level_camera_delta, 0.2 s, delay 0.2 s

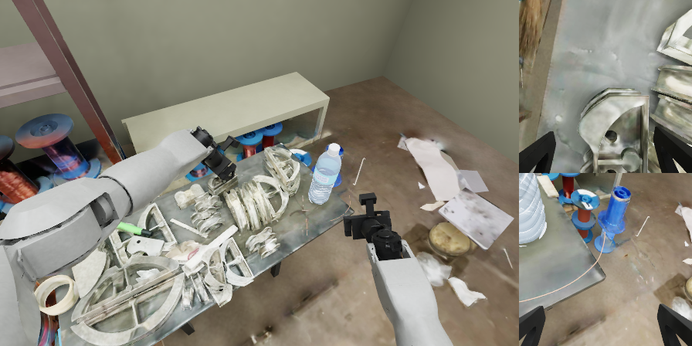R 346 726 442, 8 60 79, 98 -19 4, 89. L -118 716 625, 26 93 27, 71 1 -70, 77. Base. Camera 794, 1 76 65, 100 -2 0

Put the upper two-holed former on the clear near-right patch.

R500500500500500500499 L500524493498500501499 B500500500
